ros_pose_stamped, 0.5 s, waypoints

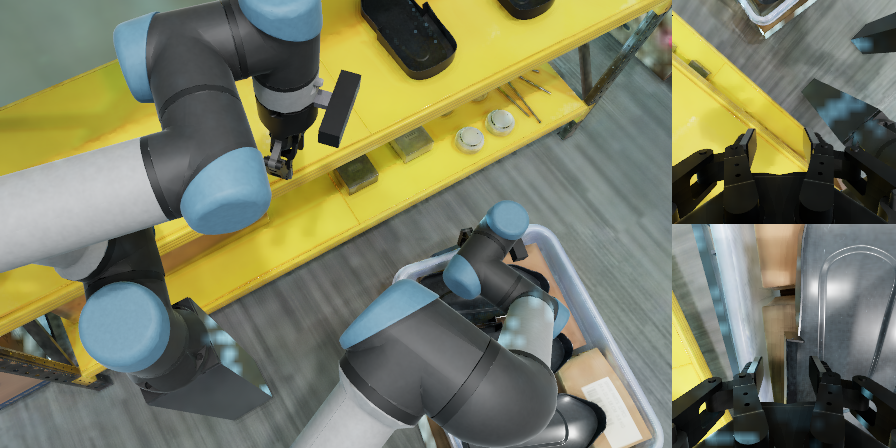R 640 144 -167, -4 2 -100, -28 -96 -1, 42. L 317 329 357, -5 2 -100, -73 -68 2, 43. Camera 186 -28 1004, 19 33 -92, 87 -50 0
right_pose: {position: {x: 0.6404, y: 0.1437, z: -0.1671}, orientation: {x: -0.989, y: 0.143, z: 0.022, w: 0.008}}
right_gripper: {position: 0.0422}
left_pose: {position: {x: 0.3171, y: 0.3288, z: 0.3571}, orientation: {x: 0.917, y: -0.398, z: -0.026, w: 0.000}}
left_gripper: {position: 0.0429}

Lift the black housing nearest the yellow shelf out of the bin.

right_pose: {position: {x: 0.6411, y: 0.1433, z: -0.1712}, orientation: {x: -0.989, y: 0.143, z: 0.022, w: 0.010}}
right_gripper: {position: 0.0023}
left_pose: {position: {x: 0.3120, y: 0.3750, z: 0.3474}, orientation: {x: 0.903, y: -0.427, z: -0.043, w: 0.006}}
